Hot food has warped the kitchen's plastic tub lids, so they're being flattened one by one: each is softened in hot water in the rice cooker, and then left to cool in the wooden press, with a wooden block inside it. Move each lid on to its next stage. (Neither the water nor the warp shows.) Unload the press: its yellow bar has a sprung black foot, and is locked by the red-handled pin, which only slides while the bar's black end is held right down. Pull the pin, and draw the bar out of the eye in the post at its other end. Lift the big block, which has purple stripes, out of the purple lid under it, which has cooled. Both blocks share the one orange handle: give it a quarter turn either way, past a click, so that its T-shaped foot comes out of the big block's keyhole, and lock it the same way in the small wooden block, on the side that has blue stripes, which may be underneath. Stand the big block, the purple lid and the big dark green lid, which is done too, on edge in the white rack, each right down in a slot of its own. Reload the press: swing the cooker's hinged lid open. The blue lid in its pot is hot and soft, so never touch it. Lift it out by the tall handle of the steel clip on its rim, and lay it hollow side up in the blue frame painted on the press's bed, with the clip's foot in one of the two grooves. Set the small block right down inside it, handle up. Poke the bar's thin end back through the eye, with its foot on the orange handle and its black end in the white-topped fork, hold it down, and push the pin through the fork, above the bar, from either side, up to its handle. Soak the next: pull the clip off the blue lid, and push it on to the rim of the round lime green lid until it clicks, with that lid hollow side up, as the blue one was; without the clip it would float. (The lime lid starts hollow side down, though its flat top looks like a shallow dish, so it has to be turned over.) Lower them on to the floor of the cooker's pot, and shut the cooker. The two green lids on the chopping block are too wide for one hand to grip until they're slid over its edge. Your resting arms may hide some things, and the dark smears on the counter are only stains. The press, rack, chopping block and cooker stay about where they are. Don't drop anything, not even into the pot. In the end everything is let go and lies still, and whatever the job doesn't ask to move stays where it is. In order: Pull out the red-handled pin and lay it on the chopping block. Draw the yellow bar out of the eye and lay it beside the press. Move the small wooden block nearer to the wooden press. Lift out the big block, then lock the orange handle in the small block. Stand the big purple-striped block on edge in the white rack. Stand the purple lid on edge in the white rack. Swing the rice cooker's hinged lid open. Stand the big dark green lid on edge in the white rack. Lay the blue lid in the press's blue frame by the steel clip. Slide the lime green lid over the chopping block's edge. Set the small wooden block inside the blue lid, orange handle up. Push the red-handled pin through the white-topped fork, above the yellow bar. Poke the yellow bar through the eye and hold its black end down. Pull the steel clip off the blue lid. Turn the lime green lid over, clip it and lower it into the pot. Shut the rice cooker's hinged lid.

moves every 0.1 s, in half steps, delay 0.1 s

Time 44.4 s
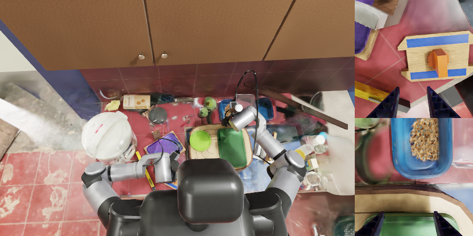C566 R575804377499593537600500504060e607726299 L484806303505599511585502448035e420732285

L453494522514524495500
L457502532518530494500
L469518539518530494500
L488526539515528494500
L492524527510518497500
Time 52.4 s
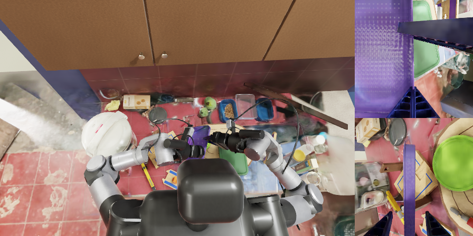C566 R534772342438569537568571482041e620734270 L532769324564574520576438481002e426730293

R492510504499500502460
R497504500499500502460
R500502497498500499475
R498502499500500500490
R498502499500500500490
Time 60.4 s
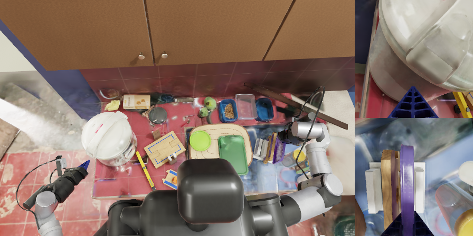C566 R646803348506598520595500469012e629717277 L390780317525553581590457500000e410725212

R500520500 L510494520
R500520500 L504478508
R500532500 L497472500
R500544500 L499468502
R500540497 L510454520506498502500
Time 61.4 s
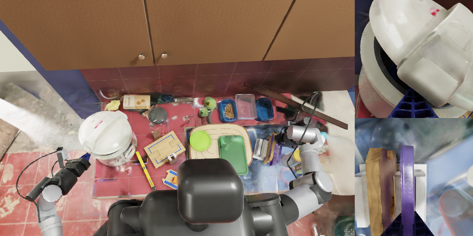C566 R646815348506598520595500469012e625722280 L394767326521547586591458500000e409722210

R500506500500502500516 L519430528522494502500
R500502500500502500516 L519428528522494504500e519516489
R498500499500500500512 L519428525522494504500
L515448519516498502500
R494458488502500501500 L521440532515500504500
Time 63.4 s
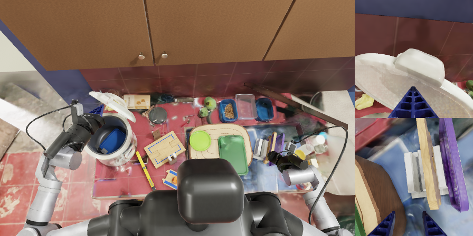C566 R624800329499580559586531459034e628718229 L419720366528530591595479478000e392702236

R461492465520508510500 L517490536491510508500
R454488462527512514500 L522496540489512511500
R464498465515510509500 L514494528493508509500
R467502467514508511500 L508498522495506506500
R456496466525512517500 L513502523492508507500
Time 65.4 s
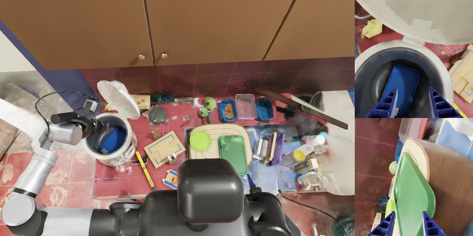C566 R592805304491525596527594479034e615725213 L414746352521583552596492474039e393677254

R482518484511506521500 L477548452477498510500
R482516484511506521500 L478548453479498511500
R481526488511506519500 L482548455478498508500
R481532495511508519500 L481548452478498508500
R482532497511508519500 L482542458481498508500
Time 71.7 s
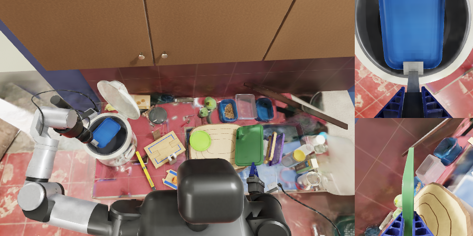C566 R597785317516509598563576483011e590729199 L400751334508599509581499441022e394689266

R517476511498506476490 L552478492502510501490
R517480508498504480490 L553490491502510501490
R517484508497504478490 L564498486500512500490
R519482512497504478490e490504500 L572500485500512500490
R514488508498502486490e500502500 L550500491501508498490
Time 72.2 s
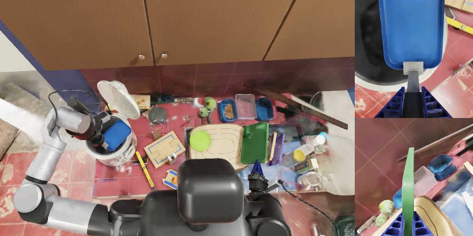C566 R602781319522508597577560478011e584730198 L415749331508599509576500435022e394685265

R511488509501502486490 L550500491501510498490
R516490512499502479490 L560500488502510501490
R520490513496504476490 L572500485502514501490e505498514
R514490508498502483490 L549500490500510500490e504492511
R513492510499502484490e506506505 L549500490500510500490
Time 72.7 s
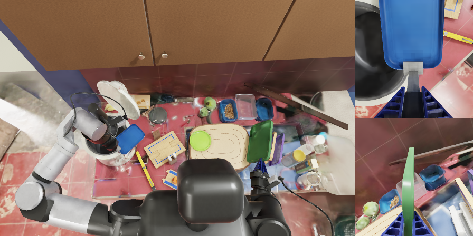C566 R606780321525507597585547475011e581732198 L428750328509599509571500429022e394686267

R519496512499502479490e508510509 L560500488502510501490
R517498513497502478490 L575500485500514500490
R515496509497502485490 L549498490500510500490
R518498509497502485490 L549502492501510498490
R521496512497502478490 L560504491502510501490e514504531
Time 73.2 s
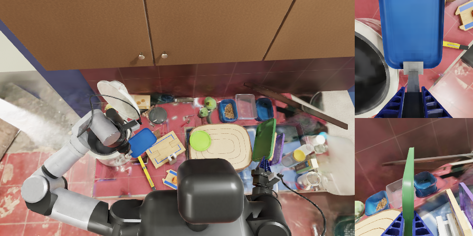C566 R610779323527506596591531472011e581734200 L442750324509599508565500424022e396689273

R525500514497502475490e509514515 L573506488500512500490e521504542
R527504514497502475490e513516515 L567518502503512500490
R525508514497502475490 L561532512503512500490
R520506510497502478490 L547530511500508500490
R515512507498502486490 L534536521500506500490
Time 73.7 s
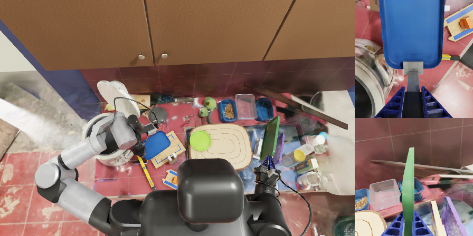C566 R616781326530503595595509470011e582738204 L458756324510599508558500419022e402693283

R514522505499500489490 L526548535e524518531
R512528507499500489490e524512518 L527556536498504499490e525518532
R506516505499500492490e523504513 L514532524
R498526503 L511536519
R499538502 L512552527
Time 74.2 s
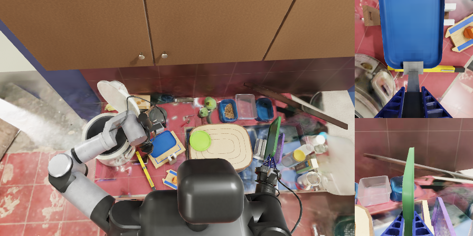C566 R620786327531502595595500469011e585741207 L463767331510599507556500417022e407699290

R499548502 L514568524
R499528502 L509540515
R497528500 L505542504500502500490
R499536502e523510526 L504558505
R496546502e525512530 L503570500
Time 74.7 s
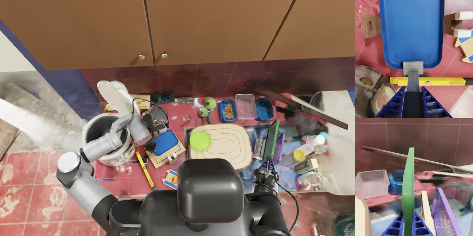C566 R621795327531501595595500469011e587743212 L466780335511599508555501416022e410706292

R496532502 L503546502
R496514502 L502538501
L502538504
R496498502 L500536500
R496498502 L502528501
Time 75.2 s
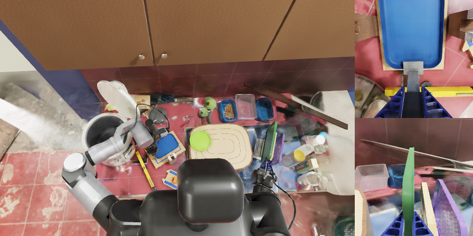C566 R621800327531502595595500469011e590745216 L466792335511599507555500416022e411712291

L502522501
Re513496503 L502518501
Re515496504 L502516501
R496498502 L502514501
L502514501
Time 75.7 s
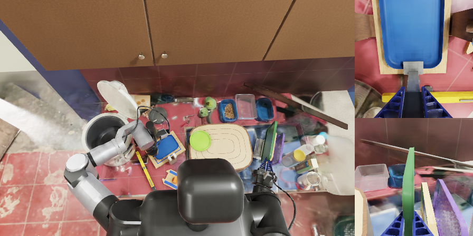C566 R621800327531502595595500469011e592745216 L466797335511599507555500416022e412714291

L502512504
L503510502
L502504501
hold
hold
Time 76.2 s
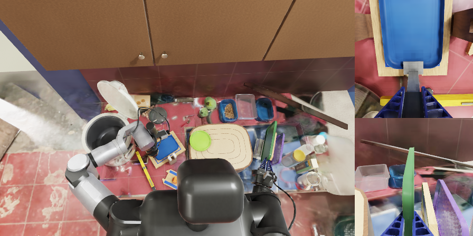C566 R620800327531502595595500469011e592745216 L466800335511599507555500416022e413716290

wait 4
R499506502 L500506503
R500514503 L499510504
R500520500 L499516502
R500520500 L498518499
R500518500 L500514497
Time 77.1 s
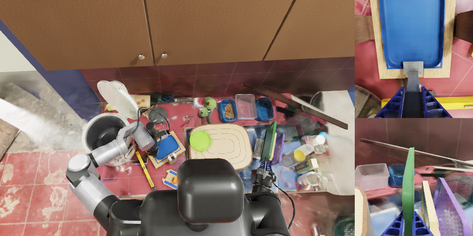C566 R620802327531501595595500469011e592746218 L466802336511599508555500416022e413716290

R500518500 L500510497
R498524499 L501506498500498500528
R497530500 L500504497499498502528
R497538500 L476496482499500502523
R498544499e507516536 L452488468499500502505
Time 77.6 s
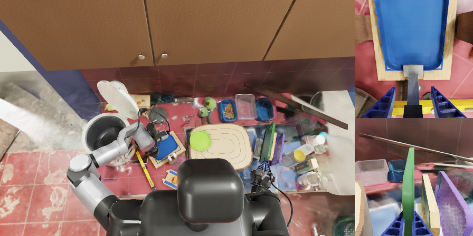C566 R620807327531501595595500469011e592748222 L465803335511599508555501416046e413717290

R498538499e508512532 L460486454499496502491
R500530500 L485488445497492500491
R500520500 L515494441496488502494
R498516499 L531498441495484504500
R497512498 L549502437496484502500
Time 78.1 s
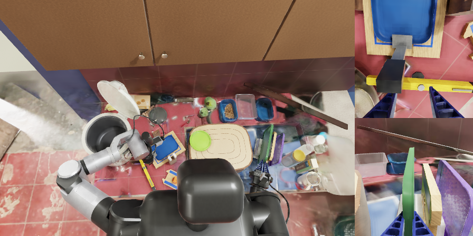C566 R621814327531501595595500469011e593751229 L461800324508599507562501421040e407714284

R498508499 L528502461497492500500
R498504499499500502518 L529502459496492502500
R497502500499500502518 L534500450496484505500
R498502499499500502514 L548500436496486502500
R501504496 L525502461497492500500e514526498
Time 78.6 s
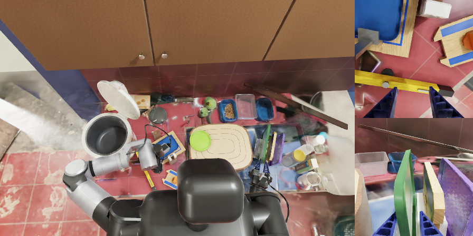C566 R620815328531501595595500469028e593751229 L471800312506600506572500430040e410719285

R496490479 L529506462496490502500e522530502
R491474463 L542506456495482504500
R492470458497498500500 L549506447493486502500
R488472476493492502522e528464454 L548518464496484505500
R484474488489486504522 L556530473496482505500
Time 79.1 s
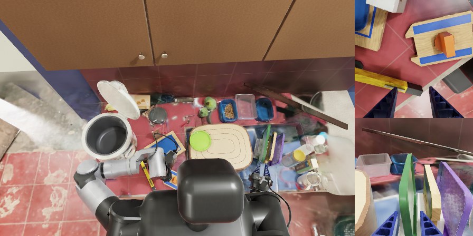C566 R618810322529503596596500471033e594747221 L481801301503600504581499441040e418727287

R479480494491484505512 L546528480496486502500e547518524
R483484499489484507500 L541534493498486503500e545508527
R482484504487480507500 L548542504496484505500
R481480505487480507500 L553546503495484504500
R478480506484476508500 L528528504498490503500
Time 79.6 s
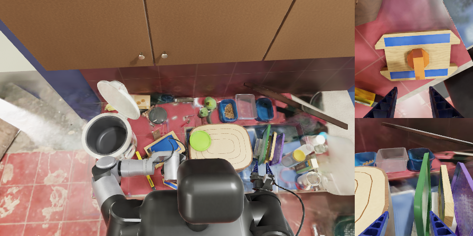C566 R613805323513514598599503486050e605736215 L495810299501600501588499453040e431734292

R475474509481470508500 L504510501
R474472510480468510500 L496502499e499484514
R471472511480470510500 Le499480517
R473472509480470510500 L496500502
R474472510480470510500
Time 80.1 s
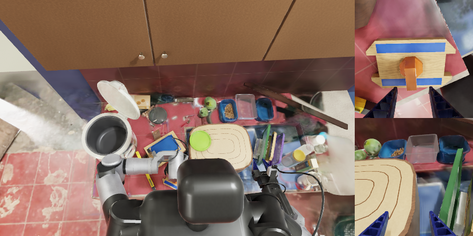C566 R606799325485531594599512512050e623720220 L497812299500600500590500456040e435734294

R470476509479468507500
R466476511479468507500 L497502498
R459480517481470505500 L497502498e500488510
R452486519482472501500 Le499486512
R444492523482474497500 L496500502
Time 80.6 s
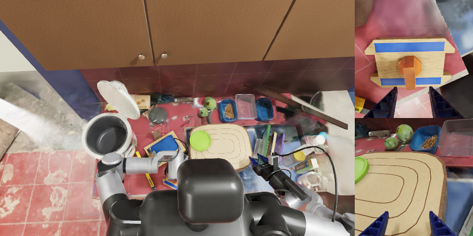C566 R598793329459545579591523534050e637701240 L497812299500600500590500456040e435733295

R436494527483476492500
R433498531486480492500
R431500533487482490500
R448502525492486491500
R446502527495488491500
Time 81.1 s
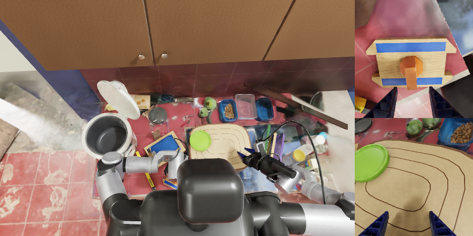C566 R582792336449559563585523547050e639698254 L497812299500600500590500456040e435732296

R441512527493488487500 Le501490508
R430506534493488487500 Le500488510
R457502522496494492500
R456502521498494493500
R449510526494492488500
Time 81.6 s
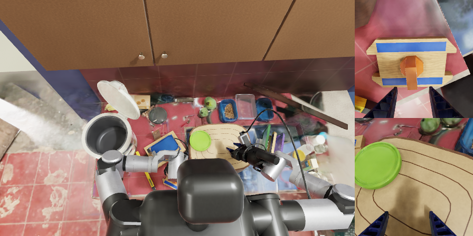C566 R569795342451567555583518552050e637706263 L497812299500600500590500456040e435731297

R432506536493488487500
R456504524496492492500
R459504524497494490500
R452514526494492485500
R432508536494490488500
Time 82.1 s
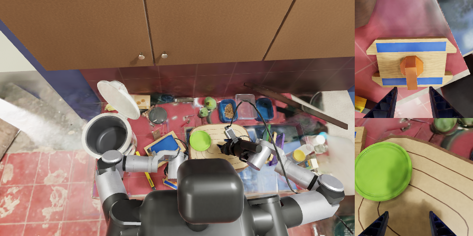C566 R556797348455576547581512558050e630716273 L497812299500600500590500456040e435731297

R460506525495494491500
R460506522495494491500
R451514528493492487500
R434510532493490487500
R462506523496494489500
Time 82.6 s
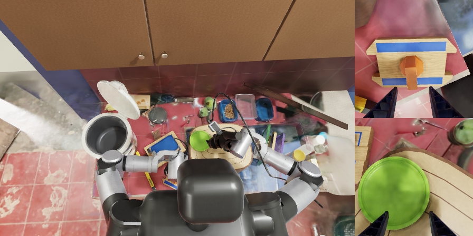C566 R542799355460583539577507564050e618724288 L497812299500600500590500456040e435731297

R460508522495494491500
R451514528493492487500
R439510533493490487500
R462508523496494489500
R471506518496496492500
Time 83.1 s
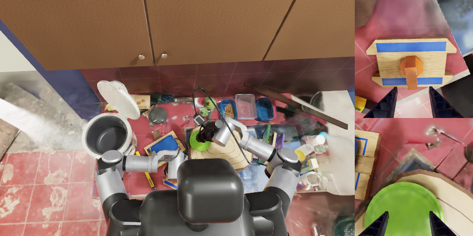C566 R529801361465588532572503569050e602727301 L497812299500600500590500456040e435730297

R472510516496496492500 Le501492506
R471506518496496492500 Le501492506
R479506514496498492500
R483504512
R487506507498498496500
